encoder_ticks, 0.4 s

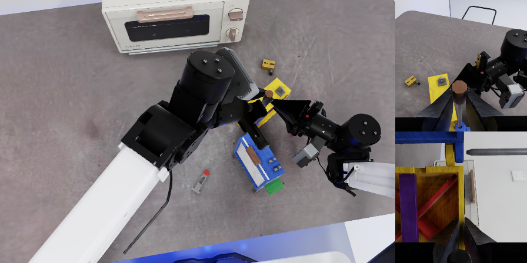R joints -6 108 37 74 -55 -88, 422 -206 145, 65 76 0, 0 -1 100, 6. L joints -43 118 118 -32 23 14, 376 -142 282, 30 -81 -50, -94 -35 0, 13. Camera 153 10 764, 34 -4 -94, -14 -99 0
1981,3281,2473,2895,1418,1044,6,1560,3386,3389,1679,2311,2204,13

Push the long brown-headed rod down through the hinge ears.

1981,3281,2473,2895,1418,1044,0,1560,3382,3366,1697,2313,2205,0
